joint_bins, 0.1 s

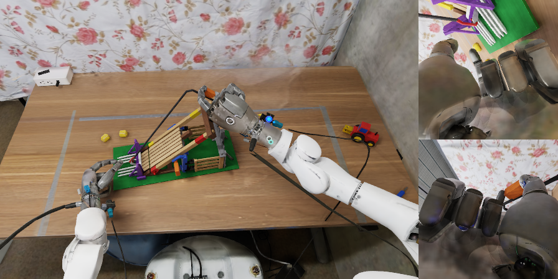R joints -31 -64 -53 -114 -103 -25 -24, 583 -47 326, 97 22 -8, 11 -71 -70, 30, tips -45 -146 239, -44 -186 241, -19 -148 138, 2 -149 134, 22 -157 126. L joints 82 10 -2 -121 -2 32 15, 516 271 79, 67 -64 -37, 39 73 -56, 22, tips -70 153 225, -69 183 225, -35 155 127, -17 158 124, 2 165 116. Camera 33 -8 896, 56 -3 -83, -6 -100 0

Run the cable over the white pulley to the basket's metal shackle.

125 130 128 132 130 121 123 0 128 128 128 128 128 128 128 128 128 128 128 128 128 128 128 128 128 128 128 128 128 128 63 128 128 128 128 128 128 128 128 128 128 128 128 128 128 128
